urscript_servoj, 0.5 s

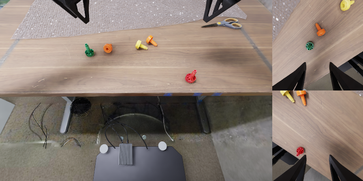R joints -93 46 83 -103 -91 -18 88, 569 -188 171, 15 12 -98, 64 -77 0, 44. L joints 91 -45 -83 102 91 19 -89, 574 185 162, 11 -11 -99, -62 -79 2, 44. Torso joints 100. Base. Camera 216 26 356, 50 0 -87, 0 -100 0
servoj([-1.6150, 0.8068, 1.4454, -1.8063, -1.5901, -0.3090, 1.5343]) # right
rq_move(143) # right
servoj([1.5942, -0.7782, -1.4412, 1.7747, 1.5850, 0.3352, -1.5552]) # left
rq_move(142) # left
set_torso([0.100])
set_base([0.000, 0.000, 0.0000])

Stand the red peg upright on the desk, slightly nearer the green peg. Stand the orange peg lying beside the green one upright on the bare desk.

servoj([-1.6198, 0.8757, 1.5710, -2.0192, -1.6173, -0.3691, 1.3716]) # right
rq_move(165) # right
servoj([1.6562, -0.5720, -1.6555, 1.5389, 1.7106, 0.5131, -1.5566]) # left
rq_move(165) # left
set_base([0.000, 0.000, 0.0004])
